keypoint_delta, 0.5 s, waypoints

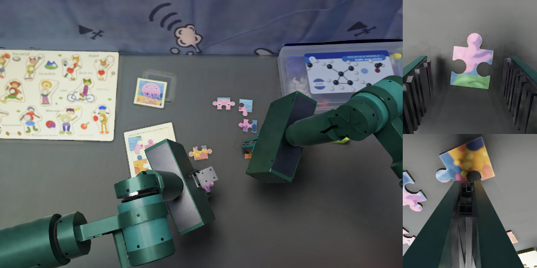R 100 681 175, -32 94 13, -37 0 -93, 2. L -6 687 93, 25 96 13, 41 2 -91, 45. Camera 714, 0 96 28, 100 0 0

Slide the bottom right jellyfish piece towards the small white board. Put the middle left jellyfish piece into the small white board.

R507513501501500503498500495 L506511509494499489513503479
